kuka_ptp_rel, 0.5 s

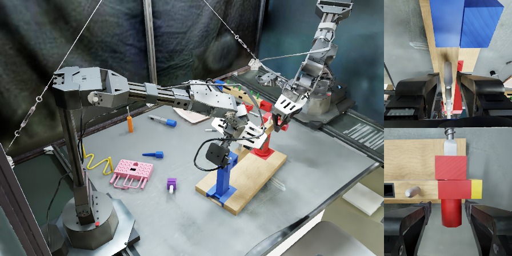R joints 25 2 13 -16 77 109, -105 -127 157, 25 7 -97, 19 -98 -2, 40. L joints -22 4 16 23 47 135, -111 23 162, 11 -49 -86, 98 19 2, 20. Camera -573 586 755, 63 -49 -60, -62 -79 0

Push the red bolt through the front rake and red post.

R: PTP_REL {A1 -0.02, A2 -0.10, A3 -0.20, A4 0.03, A5 0.27, A6 -0.12}
R: GRIP(40.1)
L: PTP_REL {A1 -0.01, A2 0.00, A3 -0.03, A4 -0.04, A5 0.07, A6 0.00}
L: GRIP(0.0)
